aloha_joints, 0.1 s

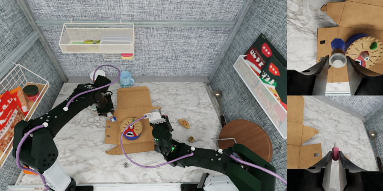R joints 54 81 30 39 61 -20, 313 -145 174, 99 -14 -9, -8 -86 51, 13. L joints -22 101 86 -53 -5 -37, 360 158 149, 39 -7 -92, 24 -96 17, 33. Camera -76 -17 806, 65 -2 -76, -2 -100 1
[-0.383, 1.757, 1.504, -0.928, -0.081, -0.639, 0.39, 0.934, 1.409, 0.527, 0.677, 1.060, -0.352, 0.15]

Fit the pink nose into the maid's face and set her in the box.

[-0.456, 1.816, 1.625, -0.957, -0.035, -0.682, 0.00, 1.034, 1.404, 0.497, 0.752, 1.120, -0.274, 0.00]
